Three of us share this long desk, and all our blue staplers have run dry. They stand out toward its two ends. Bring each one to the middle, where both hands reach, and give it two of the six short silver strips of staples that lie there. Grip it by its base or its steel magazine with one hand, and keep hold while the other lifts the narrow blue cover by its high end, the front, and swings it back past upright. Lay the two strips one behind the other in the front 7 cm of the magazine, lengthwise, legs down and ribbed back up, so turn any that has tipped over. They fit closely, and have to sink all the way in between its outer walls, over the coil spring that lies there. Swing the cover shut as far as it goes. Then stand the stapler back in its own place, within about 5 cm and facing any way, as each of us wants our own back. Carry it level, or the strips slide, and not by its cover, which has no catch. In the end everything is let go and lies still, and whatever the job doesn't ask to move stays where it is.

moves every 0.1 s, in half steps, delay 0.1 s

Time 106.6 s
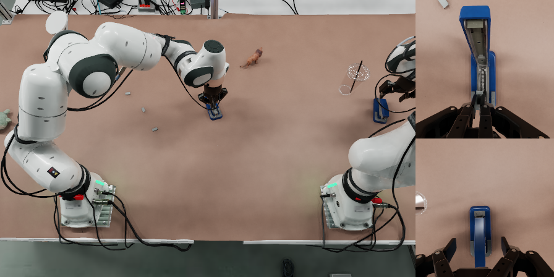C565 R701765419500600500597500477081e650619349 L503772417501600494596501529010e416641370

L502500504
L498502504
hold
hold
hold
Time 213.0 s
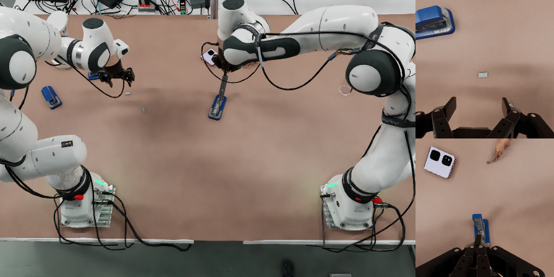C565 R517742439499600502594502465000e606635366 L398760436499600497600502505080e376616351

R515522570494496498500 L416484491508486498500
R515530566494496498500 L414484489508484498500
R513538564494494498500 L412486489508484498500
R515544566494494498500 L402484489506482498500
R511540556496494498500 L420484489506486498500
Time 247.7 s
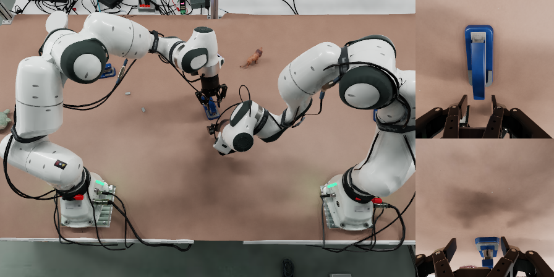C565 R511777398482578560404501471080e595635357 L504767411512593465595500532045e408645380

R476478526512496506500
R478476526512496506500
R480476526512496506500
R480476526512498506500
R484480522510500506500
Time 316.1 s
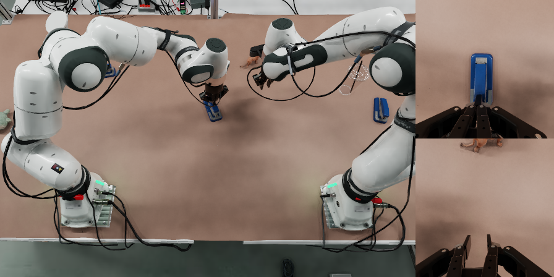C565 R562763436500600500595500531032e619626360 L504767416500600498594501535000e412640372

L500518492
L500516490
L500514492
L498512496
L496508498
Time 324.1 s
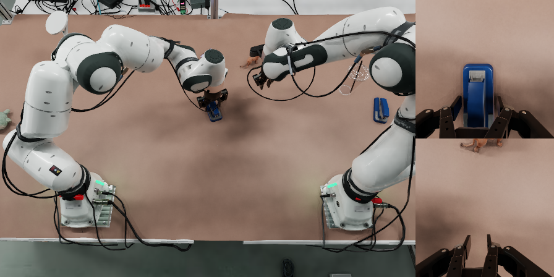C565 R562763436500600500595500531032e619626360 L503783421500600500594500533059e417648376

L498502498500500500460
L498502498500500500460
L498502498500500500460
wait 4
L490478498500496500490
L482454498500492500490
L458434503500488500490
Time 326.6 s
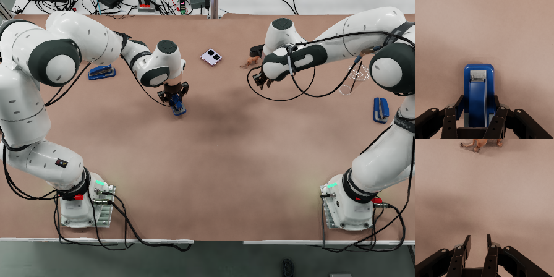C565 R562763436500600500595500531032e619626360 L458774424497600500590503543054e396628367

L432476509500494494490
L450476509502494494490
L444476511502494494490
L440476513502496494490
L428476515502496494490
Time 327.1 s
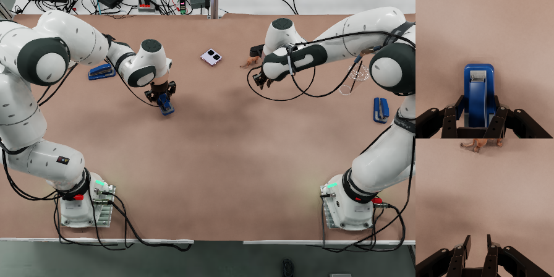C565 R562763436500600500595500531032e619626360 L444774424497600499590503544054e390624364

L446476515502496494490
L440476517504494494490
L438476517504494494490
L428478517504494494490
L444478517504496494490
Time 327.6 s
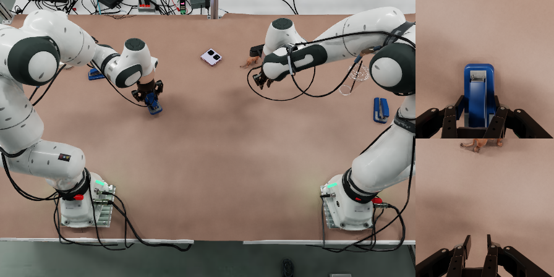C565 R562763436500600500595500531032e619626360 L430773425497600498589503546054e386622361

L440478519504496494490
L438478519504496494490
L426478521504494496490
L444478521504496496490
L440478523506496496490
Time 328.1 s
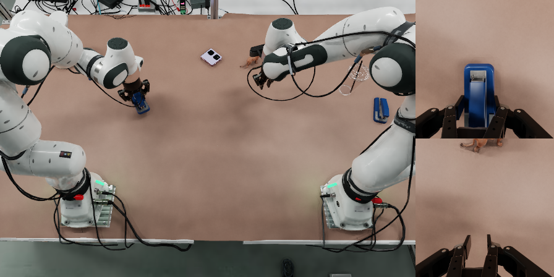C565 R562763436500600500595500531032e619626360 L415774426498600498588503547054e382620359

L438476523506496494490
L426478523506494494490
L442478523504494496490
L436478523506494496490
L434478525506496496490
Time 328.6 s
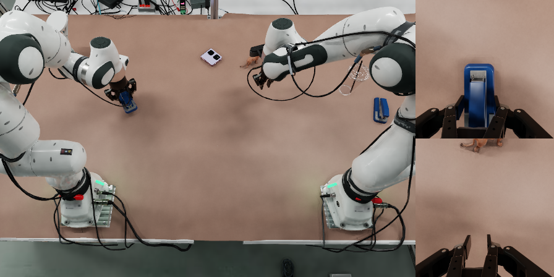C565 R562763436500600500595500531032e619626360 L401773427498600497587503549054e378619357

L424480525506496496490
L440480523506496496490
L436480525506496498490
L434480525506496498490
L422480527506494496490
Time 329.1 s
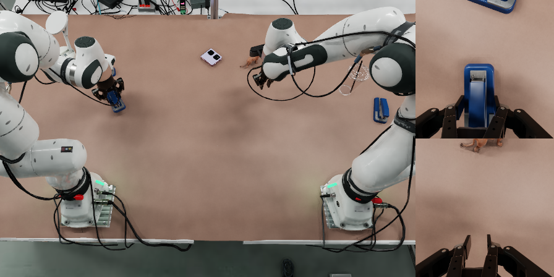C565 R562763436500600500595500531032e619626360 L387773428499600498586503550054e375618356

L440480527506496496490
L434480527506496496490
L430480527506496498490
L420480529506494498490
L438480529506496498490
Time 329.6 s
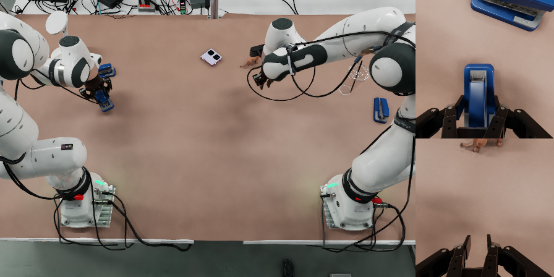C565 R562763436500600500595500531032e619626360 L373773429499600497586502552054e371618356

L434480531506496498490
L430482533506496498490
L419482537506494496490
L435482537506494496490
L429484539506496498490
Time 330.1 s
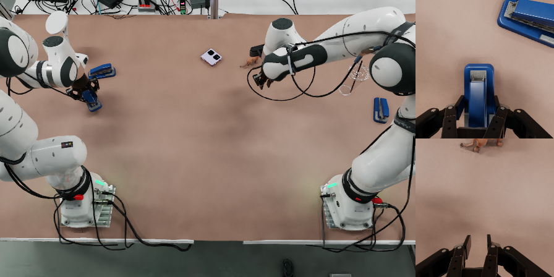C565 R562763436500600500595500531032e619626360 L358773428499600498584502553054e368618356

L425488541504496498490
L415490543504496498490
L431492541502496496490
L427496539502496496490
L423498541502496496490
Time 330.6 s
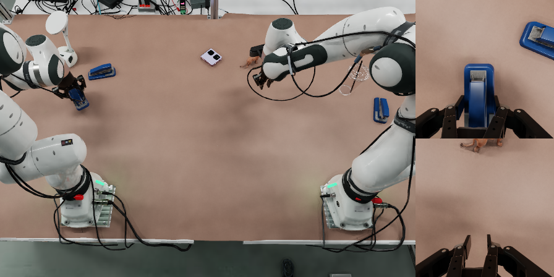C565 R562763436500600500595500531032e619626360 L344771430498600499584502555054e364618356

L413500541502494496490
L429500541502494496490
L425500541
L421500541
L411500541500496496490
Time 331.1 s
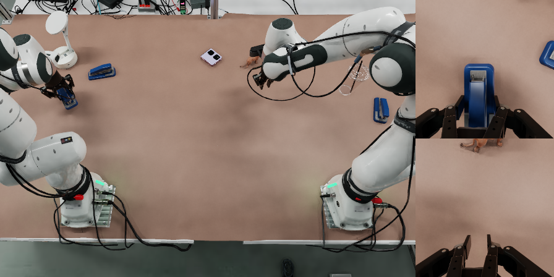C565 R562763436500600500595500531032e619626360 L330772431499600500582501556054e360620358

L427498539
L423504541
L419508541502496498490
L419510541502496496490
L421528539502496496490
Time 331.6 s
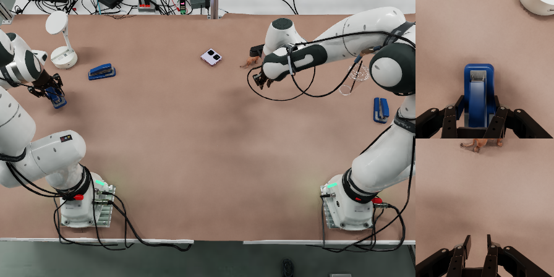C565 R562763436500600500595500531032e619626360 L316772432498600499582502558054e355623361

L429544539e463546557
L451548537e469544554
L469544536
L485532540
L491520540
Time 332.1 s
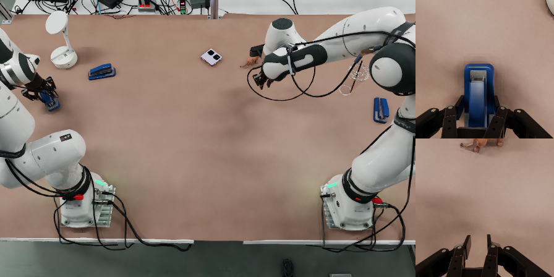C565 R562763436500600500595500531032e619626360 L307779432500600498581502558054e350627366

L493510540
L491506538506498500490
L491504536506498500490
L488506534
L490506532
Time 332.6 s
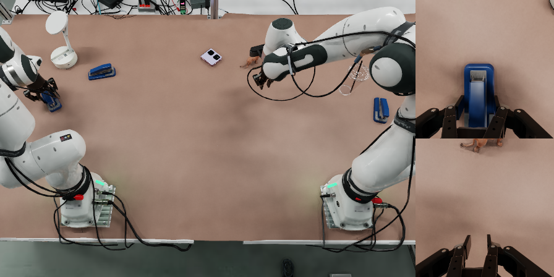C565 R562763436500600500595500531032e619626360 L307782433500600498581501558054e349629368

L490508532
L490508532
L490510532
L490510532504498500527
L490510532504498500527
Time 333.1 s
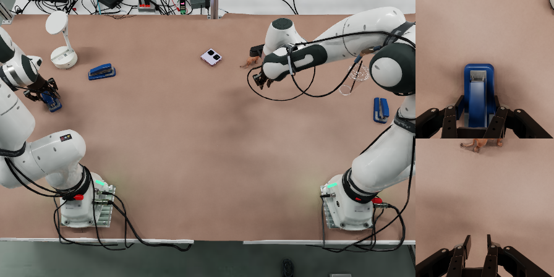C565 R562763436500600500595500531032e619626360 L307782433500600498581501558054e349629369

L490508532504498500527
L490508532504498500521
L490508530504498498508
L492508526
L494508518
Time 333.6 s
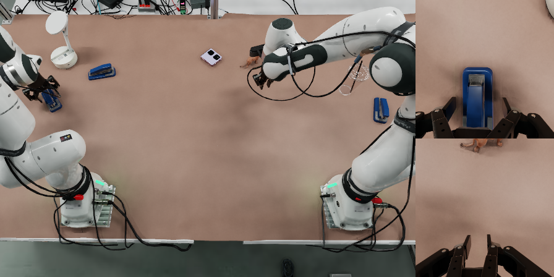C565 R562763436500600500595500531032e619626360 L307782436500600499581501559080e349630370

L496506508
hold
hold
L502494498
L502494496
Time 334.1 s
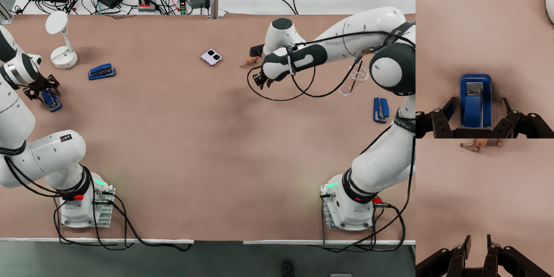C565 R562763436500600500595500531032e619626360 L306784438500600500581500559080e348631371

L502492496
L502490496
L502466496
L502440496
L504418496
L504404492
L504400488
L506402484
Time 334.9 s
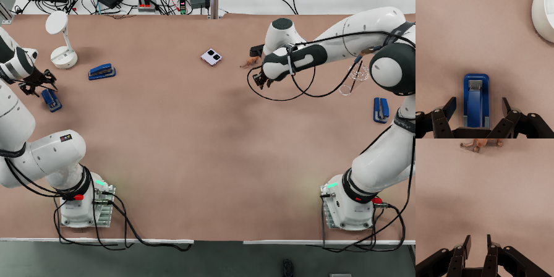C565 R562763436500600500595500531032e619626360 L305774439500600501581499559080e350628367

L506432482
L508462480
L508486480
L506500478
L506502480
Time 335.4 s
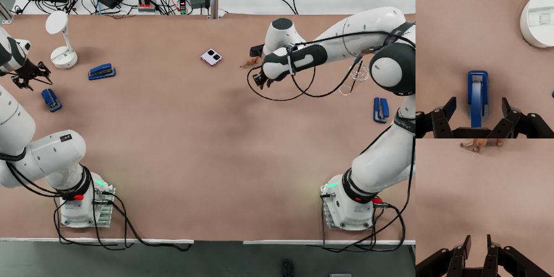C565 R562763436500600500595500531032e619626360 L305764440501600501581499559080e354623361

L504500482
L502496486
L502494490
L500492494
L500494496
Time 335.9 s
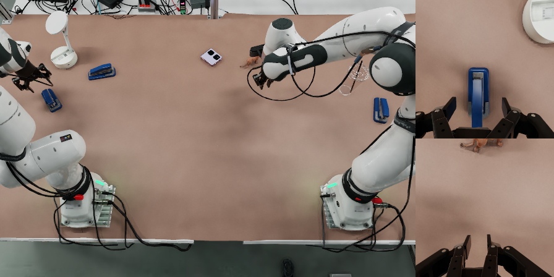C565 R562763436500600500595500531032e619626360 L306765438501600500581499559080e354623360

L498496496
hold
hold
hold
hold
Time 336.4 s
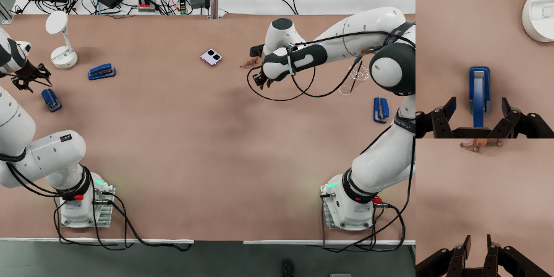C565 R562763436500600500595500531032e619626360 L306764437501600500581500558080e354622360

hold
hold
hold
hold
hold
hold
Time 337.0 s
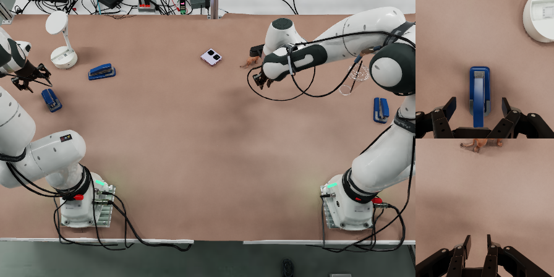C565 R562763436500600500595500531032e619626360 L306764437500600500581500559080e354622360

hold
hold
hold
hold
hold
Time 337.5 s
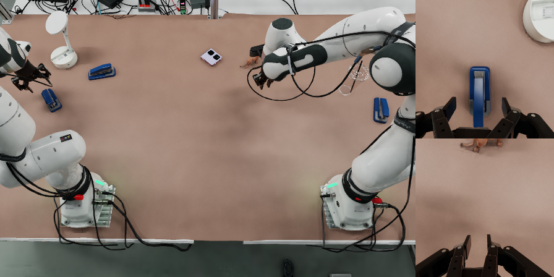C565 R562763436500600500595500531032e619626360 L306764437500600500581500559080e354622360

done
